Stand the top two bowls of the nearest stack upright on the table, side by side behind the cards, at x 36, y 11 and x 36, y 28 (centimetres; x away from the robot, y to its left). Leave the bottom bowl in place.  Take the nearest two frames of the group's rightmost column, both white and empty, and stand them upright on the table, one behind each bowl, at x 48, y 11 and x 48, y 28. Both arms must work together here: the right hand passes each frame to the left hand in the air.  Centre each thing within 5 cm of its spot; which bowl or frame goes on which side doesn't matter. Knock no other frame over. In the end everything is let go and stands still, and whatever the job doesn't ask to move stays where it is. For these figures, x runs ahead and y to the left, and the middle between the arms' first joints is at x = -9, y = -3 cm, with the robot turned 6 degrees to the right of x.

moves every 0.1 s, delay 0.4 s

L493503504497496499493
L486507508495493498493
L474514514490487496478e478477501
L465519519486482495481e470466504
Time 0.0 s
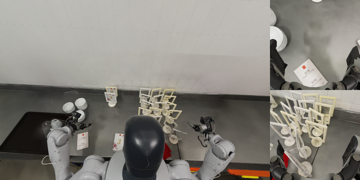C549 R622705354466525591594502534121e615749255 L401735362534558574592498460121e399739253

L458524521483480495469
L457524523483479494478
L455523525483478494467e471457528
L455522525482477494478e472447532
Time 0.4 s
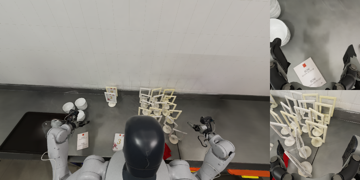C549 R622705354466525591594502534120e615749255 L394738367526564572596490475104e395735255

L457522521483479495471
L460519519485481496482
L470513514489487497483
L478507509493491499492
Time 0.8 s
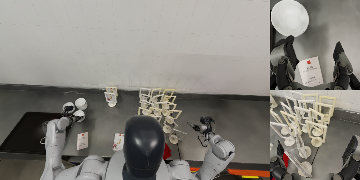C549 R622705354466525591594502534120e615749255 L375749378510581558596478515060e383718266

L490502506497495499500
L498499504
Le499496500
Le499496498
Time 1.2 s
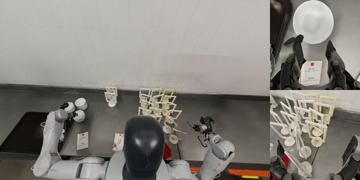C549 R622705354466525591594502534120e615749255 L363755384503589545590478538037e379705278

L498501499
hold
hold
hold
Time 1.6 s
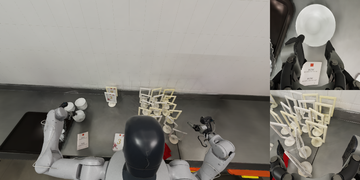C549 R622705354466525591594502534120e615749255 L362755385503589545589478539037e379705281

hold
hold
hold
hold
L492506502
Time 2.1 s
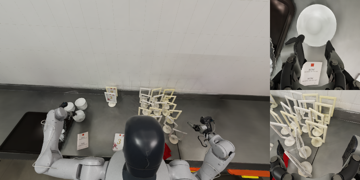C549 R622705354466525591594502534120e615749255 L362755385503589545589478539037e379705281

L483512505
L477520508
L475524510
L485526507
L496524505
L501521503
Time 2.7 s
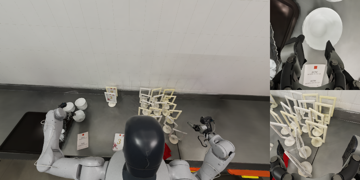C549 R622705354466525591594502534120e615749255 L356760386502589545590478539037e380707284

L502519502
L502511501500501500463
L501505500500501500463
L500500500500500500476
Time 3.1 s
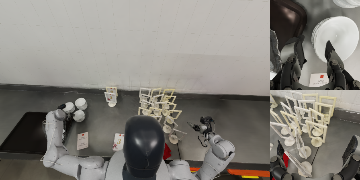C549 R622705354466525591594502534120e615749255 L351768388503589545589478539037e383711289

hold
hold
hold
hold
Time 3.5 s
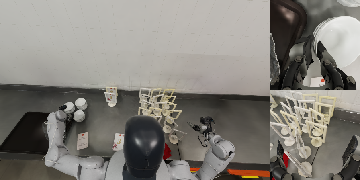C549 R622705354466525591594502534120e615749255 L352772389503589545589478539005e384713289

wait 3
L501492501
L501484500
L499468501
L499456502
L499459503
L499469503
L500485502
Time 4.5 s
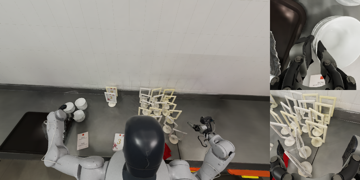C549 R622705354466525591594502534120e615749255 L352767388503590543589478540005e383711289

L499493501
hold
hold
hold
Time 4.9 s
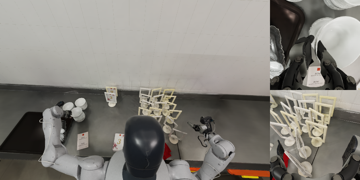C549 R622705354466525591594502534120e615749255 L352756388503590544589478539005e382708289

hold
L511500500501503500496
L522501499500505500496
L541504497500508501496
L556505496500511501496
L566507494499513501496
L567507495499513500496
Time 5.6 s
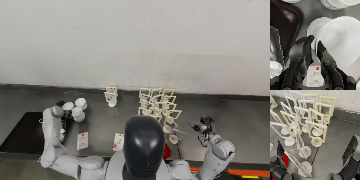C549 R622705354466525591594502534120e615749255 L356755388505589545590477536005e381707287

L568506495500514500496
L568506495501514500496e499500497
L568506495500514500496e501504502
L568506495500514500496
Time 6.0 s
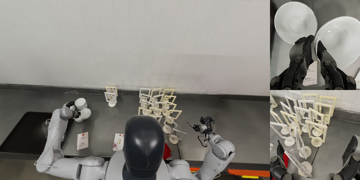C549 R622705354466525591594502534120e615749255 L381757386511589543595478521005e380706281

L571505497500514500496
L571505496500514500496
L571505497501514499496
L570505497501513499496
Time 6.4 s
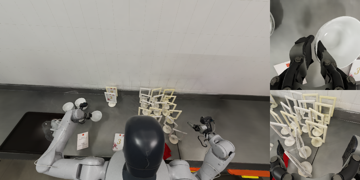C549 R622705354466525591594502534120e615749255 L405759384518589541597478505005e380707281

L568515497500512499496
L565524497500511499496
L545535497500507500496e514517513
L527540498e509513504
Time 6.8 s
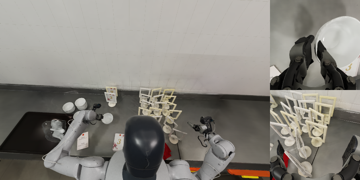C549 R622705354466525591594502534120e615749255 L432762381525590537597478487005e384715287

L509532499
L504522498
L500509501500500500532
L500504500500500500532
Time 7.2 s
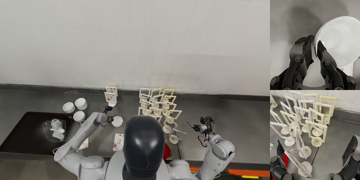C549 R622705354466525591594502534121e615749255 L454774380530589534594478475005e390724294

L500501501500500500524
L500501501500500500506
hold
hold
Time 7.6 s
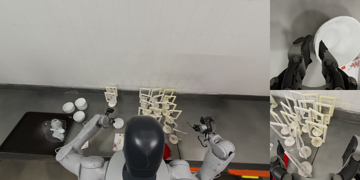C549 R622705354466525591594502534121e615749255 L455779380530589534594478475021e392726294

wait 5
L500489500
L500478500
L491459501501498499500
L481448502501495500500
L455462504501490501500
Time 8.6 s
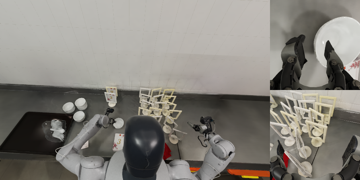C549 R622705354466525591594502534121e615749255 L455779380530590533594478475035e391725294

L438482504501486500500
L427497502500483500500
L427499501500483501500
L427500500499484501500
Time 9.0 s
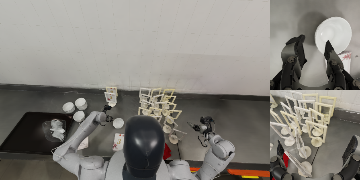C549 R622705354466525591594502534121e615749255 L449764380529589535595477480035e388720293

L427499501499484501500
L426500501499483501500
L428499501500483501500
L428499501500483500500
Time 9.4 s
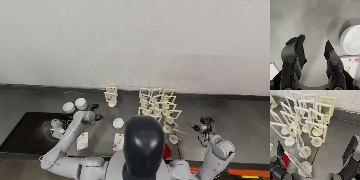C549 R622705354466525591594502534121e615749255 L419761382520589541597477503035e381709283

L428499500500484500500
L431499501500484500500
L435499501499485500500
L454499502500489500500
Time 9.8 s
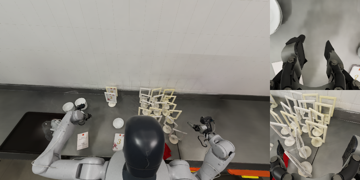C549 R622705354466525591594502534121e615749255 L393761384510589544595477524035e378702278

L471498502501493500500
L488498501
L496499500
hold
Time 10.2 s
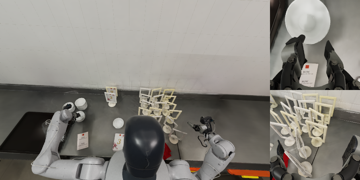C549 R622705354466525591594502534121e615749255 L367761384501589545588478543035e378701278

hold
hold
L492506501
L484511503
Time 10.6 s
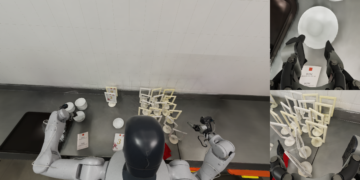C549 R622705354466525591594502534121e615749255 L362760385499589545586478546035e379703280

L478518504
L476522505
L485524504
L494523503
L500519502
L501516501
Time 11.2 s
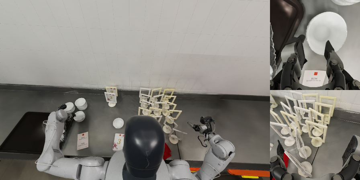C549 R622705354466525591594502534121e615749255 L353767386498589545586478546035e380707283

L500509500500500500465
L500504499499500500465
L499500500500500500477
L500500500500500500495
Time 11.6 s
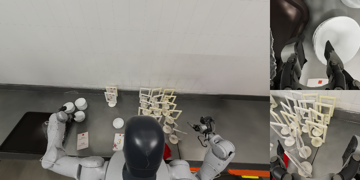C549 R622705354466525591594502534121e615749255 L352775388499589546586478546035e382711286

hold
hold
hold
hold
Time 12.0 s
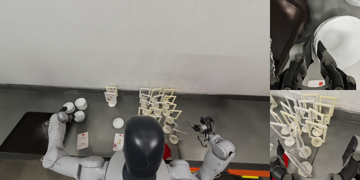C549 R622705354466525591594502534121e615749255 L352776387499589545586478546005e382712286

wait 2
L500491501
L500484501
L499468501
L500457501
L499460502
L500471502
L500486501
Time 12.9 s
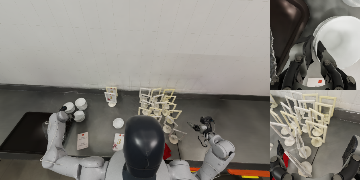C549 R622705354466525591594502534121e615749255 L352772387499590544586478547005e382710286

L500494502
hold
hold
hold
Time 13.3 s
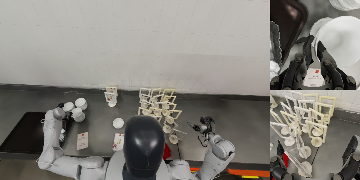C549 R622705354466525591594502534121e615749255 L352759387499589545586478546005e380706285

R495506501497498498492 L511501497500502500496
R489511502493496496492 L522502495500505500496
R479521504487493492477e524474484 L540503491500510500496
R472528505483490488481e532462482 L554504488500513500496
R467536505478488485467 L563506485499516501496
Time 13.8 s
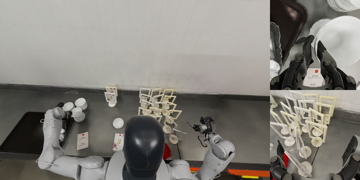C549 R621706354466526590594502535118e617747254 L354758387499589545586477546005e380704284

R465538506477487485477 L566508483498517501496
R467534506479487486470e535444509 L567510482498517501496e499495489
R471531505481489487481e531439512 L567511482498517502496e501521490
R480524503486492490483 L565518485500514499496
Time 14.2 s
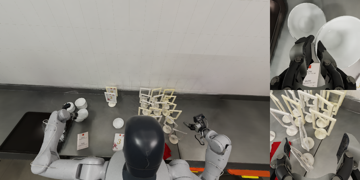C549 R611716356461550577589499546088e626735252 L374759383508588546592476530005e378699277

R486517501490494494491 L563525488500513499496
R494508501495498497495 L542537490499507500496
R498503501 L524540493
L512530499
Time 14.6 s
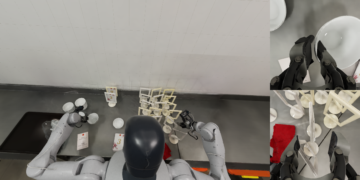C549 R600727359461574555581499559056e636718255 L400763377516589542597478509005e377697274

Re502492496 L507519499
Re502492496 L500507501501500499532
R500502499 L500502501501500499532
L500501500500500500524
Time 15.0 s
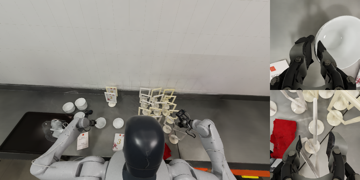C549 R598729359462577551580499561052e639712257 L412778373519590540598478503005e378702274

L500501500500500500506
L500501499
hold
hold
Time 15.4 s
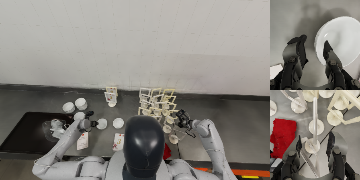C549 R598729359462577551580499561052e639711257 L412779374519589541597478503032e378705274

hold
hold
hold
hold
